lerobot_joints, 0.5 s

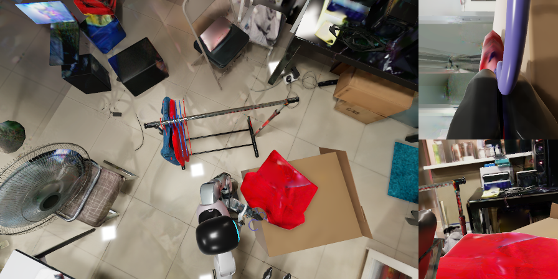R joints 13 -47 -25 21 68 2 89, 225 -274 228, 59 76 26, 81 -58 -14, 75. L joints -28 16 -101 17 31 41 42, 239 -85 15, 74 -68 -3, -3 2 -100, 4. Camera 18 209 1222, 4 18 -98, 97 -23 0
{"right_j1.pos": 12.6, "right_j2.pos": -47.5, "right_j3.pos": -24.6, "right_j4.pos": 20.9, "right_j5.pos": 68.1, "right_j6.pos": 2.3, "right_j7.pos": 89.3, "right_grip.pos": 100, "left_j1.pos": -27.9, "left_j2.pos": 15.9, "left_j3.pos": -101.4, "left_j4.pos": 17.2, "left_j5.pos": 31.1, "left_j6.pos": 40.8, "left_j7.pos": 41.8, "left_grip.pos": 5}

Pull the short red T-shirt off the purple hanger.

{"right_j1.pos": 12.6, "right_j2.pos": -47.5, "right_j3.pos": -24.6, "right_j4.pos": 20.9, "right_j5.pos": 68.1, "right_j6.pos": 2.3, "right_j7.pos": 89.3, "right_grip.pos": 100, "left_j1.pos": -27.8, "left_j2.pos": 14.2, "left_j3.pos": -100.8, "left_j4.pos": 19.5, "left_j5.pos": 31.0, "left_j6.pos": 39.9, "left_j7.pos": 42.7, "left_grip.pos": 0}
